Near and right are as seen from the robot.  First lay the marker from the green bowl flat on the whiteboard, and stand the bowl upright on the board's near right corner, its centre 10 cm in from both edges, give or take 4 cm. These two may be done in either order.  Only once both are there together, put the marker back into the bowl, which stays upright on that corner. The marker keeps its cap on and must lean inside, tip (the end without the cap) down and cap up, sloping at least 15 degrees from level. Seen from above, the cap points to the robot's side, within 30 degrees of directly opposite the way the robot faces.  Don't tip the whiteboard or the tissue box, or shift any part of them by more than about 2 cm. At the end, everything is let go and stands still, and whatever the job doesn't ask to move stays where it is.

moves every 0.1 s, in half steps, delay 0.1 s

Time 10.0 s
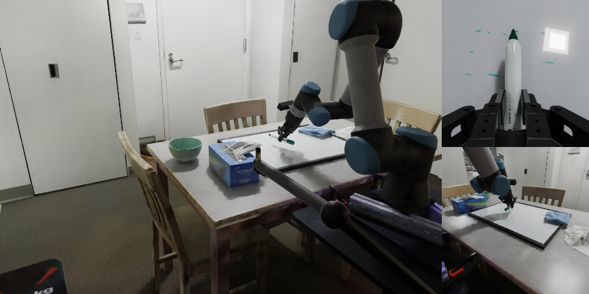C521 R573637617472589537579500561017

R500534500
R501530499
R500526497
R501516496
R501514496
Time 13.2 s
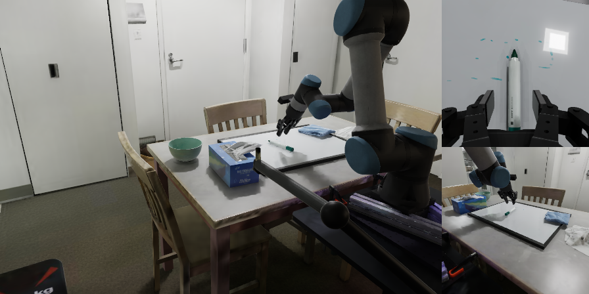C521 R573630617471589536579500561042

hold
R492500503501498499500
R466500507500490494500
R427498513498480490500
R383496513497468483500
R345494507495458479500
R313490491496450475500
R290484472496444472500
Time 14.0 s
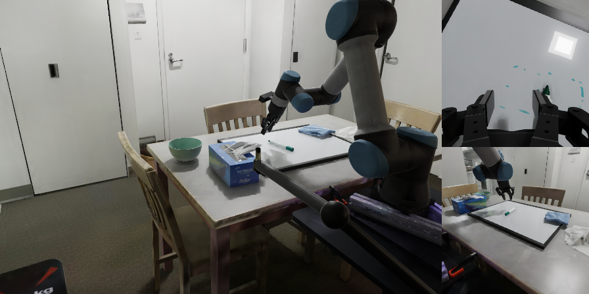C521 R546627620475593528560493579042

R274476445499442469500
R267470417499438469500
R272466389501438470500
R288464369501438470500
R311464357503442470500
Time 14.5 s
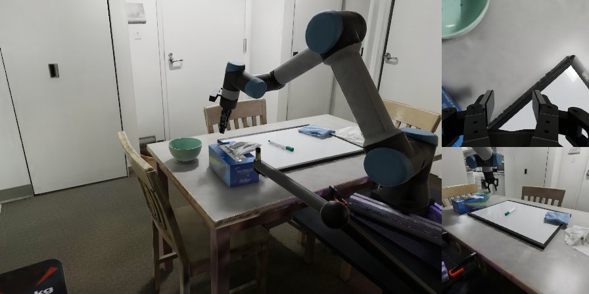C521 R499620603485597519519484597042

R340466357503448473500
R373472369504456479500
R409480395504468484500
R446490432501480490500
R479502469500492494500
